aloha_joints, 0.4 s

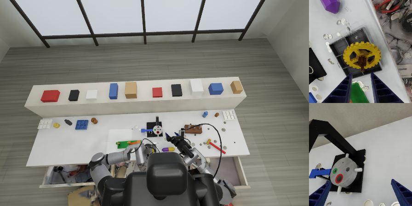R joints 1 -39 27 -120 -12 30 -38, 408 -134 111, 81 38 -45, 15 -87 -47, 95. L joints -42 41 -58 -128 38 91 122, 270 63 85, 18 -18 -97, -89 40 -24, 32. Camera 31 19 1317, 49 -2 -87, -5 -100 0
[-0.730, 0.716, -1.008, -2.241, 0.664, 1.585, 2.129, 0.31, 0.015, -0.686, 0.464, -2.092, -0.205, 0.521, -0.662, 0.92]

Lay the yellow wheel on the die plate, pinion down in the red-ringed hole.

[-0.716, 0.690, -1.040, -2.168, 0.630, 1.534, 2.150, 0.30, 0.015, -0.686, 0.464, -2.092, -0.205, 0.521, -0.662, 0.93]
